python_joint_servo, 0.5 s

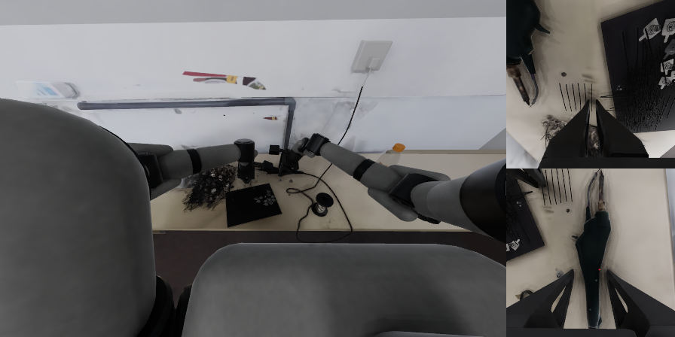R joints -34 25 -40 -83 -14 32 -65, 574 -66 15, 5 42 -91, 99 -13 -1, 52. L joints -47 28 -65 -90 -19 51 -66, 514 90 12, 1 0 -100, -100 0 -1, 10. Torso joints 560. Base. Camera 63 61 559, 69 0 -72, 0 -100 0
right.servo_j([-0.585, 0.431, -0.693, -1.443, -0.243, 0.561, -1.136])
right.gripper.move(0.052)
left.servo_j([-0.823, 0.481, -1.142, -1.575, -0.330, 0.889, -1.149])
left.gripper.move(0.010)
torso.move(0.560)
base.move(0.000, 0.000, 0.000)

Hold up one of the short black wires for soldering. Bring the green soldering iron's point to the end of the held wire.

right.servo_j([-0.583, 0.431, -0.693, -1.446, -0.243, 0.561, -1.130])
right.gripper.move(0.000)
left.servo_j([-0.823, 0.473, -1.140, -1.559, -0.332, 0.879, -1.155])
left.gripper.move(0.000)
base.move(0.000, 0.000, 0.002)
